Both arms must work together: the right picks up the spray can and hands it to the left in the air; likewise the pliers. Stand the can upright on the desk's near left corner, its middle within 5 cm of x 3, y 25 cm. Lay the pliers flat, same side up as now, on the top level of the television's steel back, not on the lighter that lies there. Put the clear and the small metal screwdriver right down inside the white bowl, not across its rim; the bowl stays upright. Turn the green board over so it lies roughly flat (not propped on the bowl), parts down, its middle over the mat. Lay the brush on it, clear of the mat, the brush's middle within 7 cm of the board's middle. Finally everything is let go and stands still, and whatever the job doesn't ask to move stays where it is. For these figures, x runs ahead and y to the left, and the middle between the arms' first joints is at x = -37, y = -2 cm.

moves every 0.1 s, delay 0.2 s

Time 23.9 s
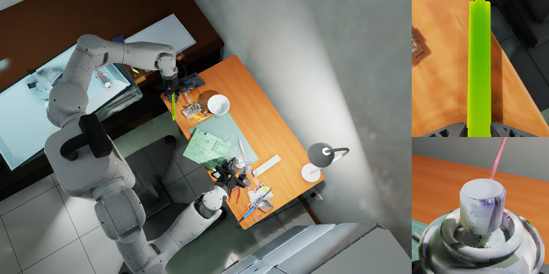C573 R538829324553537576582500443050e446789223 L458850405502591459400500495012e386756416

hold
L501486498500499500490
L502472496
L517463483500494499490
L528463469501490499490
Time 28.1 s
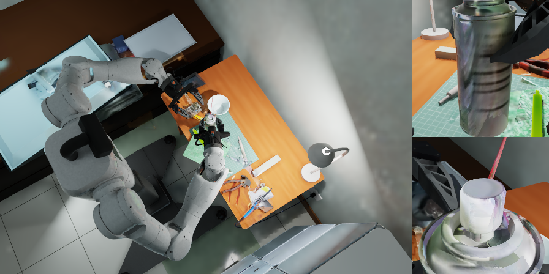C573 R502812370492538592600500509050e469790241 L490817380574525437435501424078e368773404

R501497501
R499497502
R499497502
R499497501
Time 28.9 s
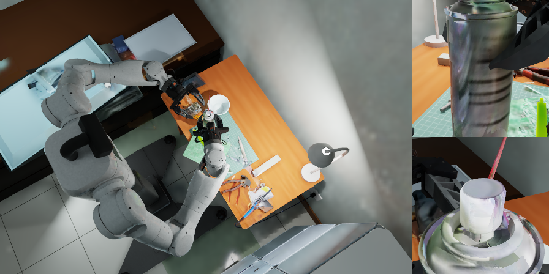C573 R501811373488537592599500512050e471790244 L491817379575523438436500423078e369775403

L507502493
L514504487
L520505481
L523506480
L520505483
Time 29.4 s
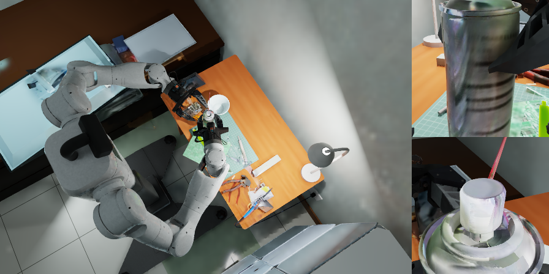C573 R501811373488537592599500512050e471790244 L494818376575523438436500423078e371777402

L516503487
L512503492
L509502492
L505502496500500499460
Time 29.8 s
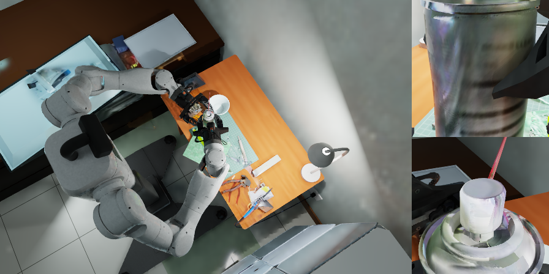C573 R501811373488537592599500512050e471790244 L501820370575523438436500423078e377781399

L502501498500501499460
L500500500500501500460
L500499500500500500460
L500500500500500500460
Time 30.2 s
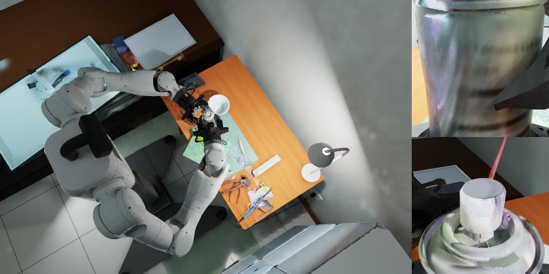C573 R501811373488537592599500512050e471790244 L503821368575522438436500423050e379782398

L500500499500500500460
R500500500500500500528
R500500500500500500528
R500501500500500500524
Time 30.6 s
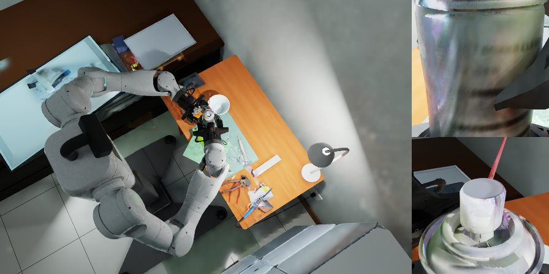C573 R501811373488537592599500512052e471790244 L503821368575522438436500423050e379782398

R501501500500500500506
hold
hold
hold
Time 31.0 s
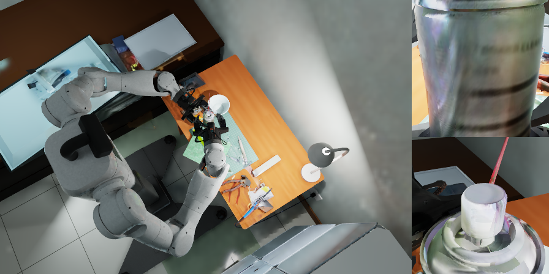C573 R501811373488537592599500513077e471790244 L503821368575523438436500423050e379782398

R502496488
R503490476
R507490458497504500500 L490500511500497500490
R509492448495508500500 L480501521500494500490
R510502449491514500500 L466504534500490501490e460490500
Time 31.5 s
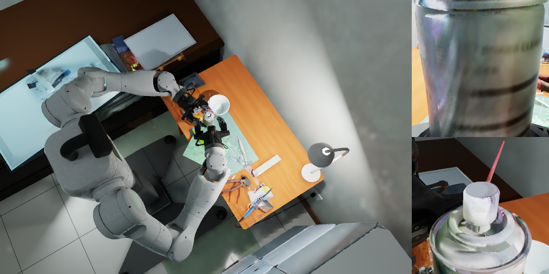C573 R502808366489537592599500512077e470788238 L503821369575522438437500423050e377782399

R510512454488519501500 L458503540500487500490e453486499
R507516456488523502500 L454504545500486500490
R508518455488525502500 L454505543500487501490
R506517457491526503492 L455505543500487501490
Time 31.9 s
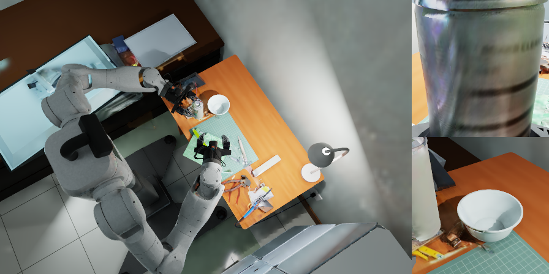C573 R507809349506547588600501493077e463784225 L492821381583522449447500415050e365778399

R507516459494527503492 L454505543500487501490
R506516461496528504495 L456508541500487501490e472477497
R506515464498529503500 L459511537500488501490e478484494
R505515465499529503500e451508514 L473525525500492501490
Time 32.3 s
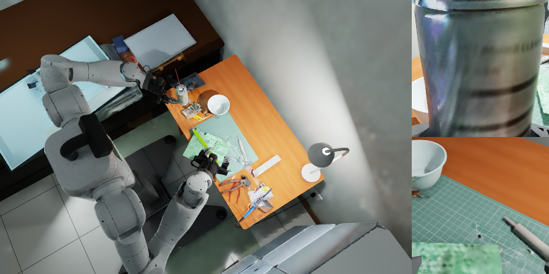C573 R512815331537559572589499455071e446786220 L474822399591522466465500406050e349766401

R504515465499529503500e456506517 L486540514500496501490
R507520466499528503500 L496534504
R508525469500528503500 L499522503
R512539472499526504500 L501513503
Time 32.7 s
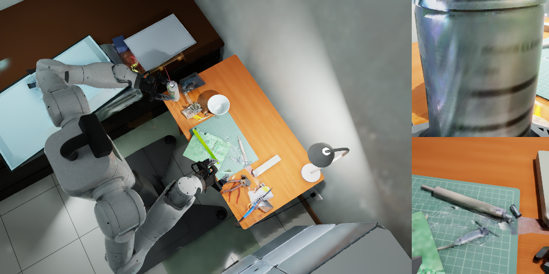C573 R517821315562562548562499422070e426790226 L462832409594522476475500403050e345767397

R514549477499523506500 L500512502
R514543484499517505500 L500507501500500500520
R512532489499512503500 L500503501501500500520
R507516495499506501500e505503506 L501500500501500500517
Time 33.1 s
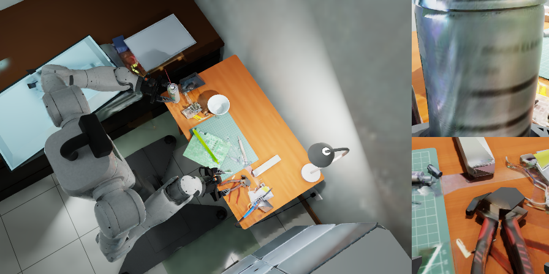C573 R522835303572566522529500404070e415795240 L462839410595522477476499403050e348772395

R502505499e504501499
L488498502
L476497506
L466495509
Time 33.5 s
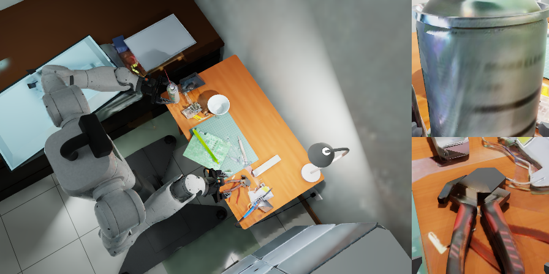C573 R525843300572568514519500402070e416796245 L462839410595522477477500403068e348773395

L460493509
L458490509500501501500
L460488508500502502500e484473503
L471473505501505503500e488460511
